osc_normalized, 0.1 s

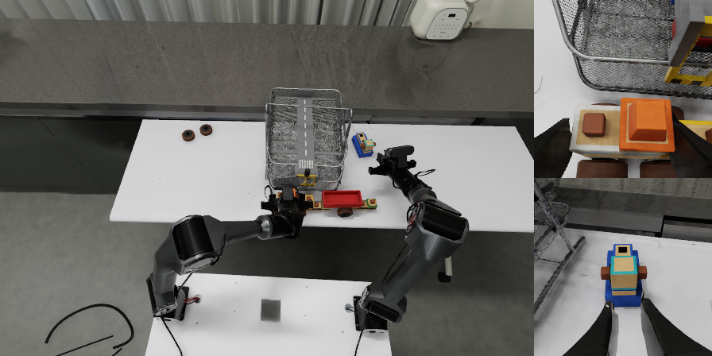R 485 -370 115, 89 20 -40, 23 -97 2, 16. L 312 -35 107, 71 4 -70, 6 -100 1, 63. Camera -130 -2 938, 52 3 -85, 5 -100 -1

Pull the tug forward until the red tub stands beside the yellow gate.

[0.002, -0.002, 0.000, 0.000, 0.000, -0.008, 0.67, 0.000, 0.052, -0.006, 0.005, -0.005, -0.002, 0.00]
